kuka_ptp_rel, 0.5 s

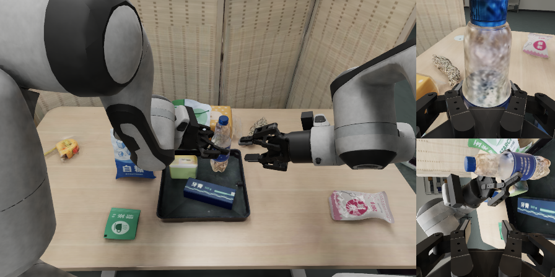R joints -9 -18 10 -161 90 117 -93, 392 -68 245, 27 87 -41, -14 -39 -91, 46. L joints -16 18 5 -135 -105 124 105, 516 -7 138, 28 -86 -43, -95 -31 0, 56. Camera -73 26 722, 72 1 -69, 5 -100 3

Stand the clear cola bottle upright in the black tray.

R: PTP_REL {A1 -0.51, A2 0.07, A3 0.33, A4 -0.02, A5 0.02, A6 -0.38, A7 -0.18}
R: GRIP(46.0)
L: PTP_REL {A1 -0.01, A2 1.78, A3 0.00, A4 0.57, A5 -0.88, A6 -0.43, A7 1.40}
L: GRIP(45.8)
